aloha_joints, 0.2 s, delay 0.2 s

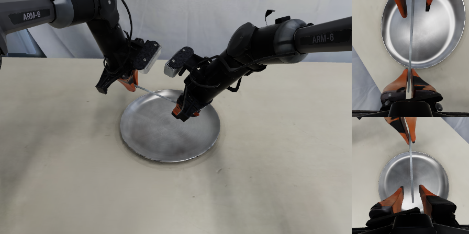R joints 21 118 -79 39 39 -67, 400 -26 84, 23 50 -84, 90 -44 -1, 39. L joints -22 129 -110 -8 63 100, 462 96 99, 18 -18 -97, -86 44 -24, 3. Camera -17 -7 468, 71 -1 -71, 0 -100 2
[-0.389, 2.244, -1.918, -0.136, 1.105, 1.738, 0.03, 0.362, 2.060, -1.376, 0.676, 0.681, -1.167, 0.39]

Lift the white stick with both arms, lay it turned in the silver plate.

[-0.431, 2.220, -1.867, -0.116, 1.086, 1.510, 0.00, 0.311, 1.725, -1.088, 0.595, 0.629, -0.975, 0.60]
